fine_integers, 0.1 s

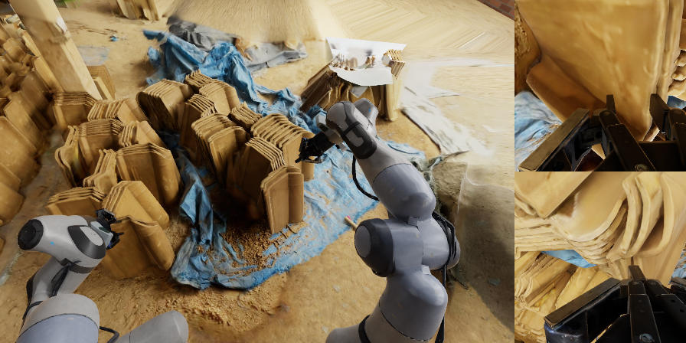R 667 -146 364, -5 63 -77, -81 -47 -33, 0. L 355 518 308, 50 0 -86, 81 33 48, 40. Camera -52 -12 1113, 66 4 -75, 4 -100 -1
66674,-14640,36372,-22438,11324,4732,0,35547,51821,30816,15489,21862,4208,4046

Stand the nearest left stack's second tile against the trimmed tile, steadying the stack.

66677,-14640,36379,-22436,11320,4722,0,33408,50565,30080,15394,21527,4425,3983
